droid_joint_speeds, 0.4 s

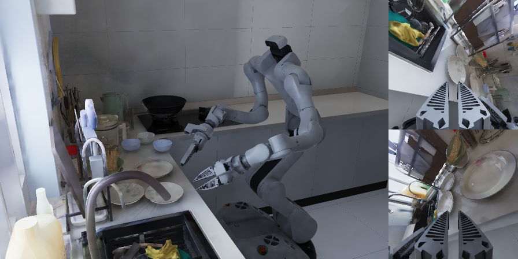R joints -57 23 -16 -112 51 -46 -40, 575 137 100, 71 45 -54, -15 -65 -74, 29. L joints 43 45 -22 -77 -91 77 3, 579 374 102, 63 -52 -58, 15 -65 74, 28. Base. Camera 1022 1614 837, -30 -89 -34, -95 32 0

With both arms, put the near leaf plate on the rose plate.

[0.00, 0.00, 0.00, 0.00, 0.00, 0.00, 0.00, 0.77, 0.00, 0.00, 0.00, 0.00, 0.00, 0.00, 0.00, 0.77, 0.045, 0.016, 0.000]
